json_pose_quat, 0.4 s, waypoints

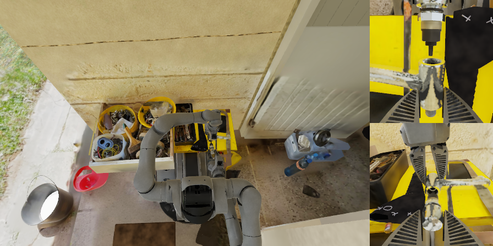R 337 -149 35, 89 3 -45, -2 -99 -11, 39. L 488 -153 28, 22 -2 -97, 2 100 -1, 41. Camera -196 48 1314, 52 -1 -85, -4 -100 -1
{"right": {"position": [0.337, -0.149, 0.035], "rotation": [0.042, -0.850, 0.036, -0.523], "gripper": 0.039}, "left": {"position": [0.488, -0.153, 0.028], "rotation": [0.112, 0.008, 0.994, -0.007], "gripper": 0.041}}

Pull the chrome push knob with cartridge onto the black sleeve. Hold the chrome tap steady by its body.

{"right": {"position": [0.338, -0.138, 0.041], "rotation": [0.050, -0.850, 0.036, -0.524], "gripper": 0.000}, "left": {"position": [0.490, -0.152, 0.028], "rotation": [0.114, 0.007, 0.993, -0.007], "gripper": 0.000}}
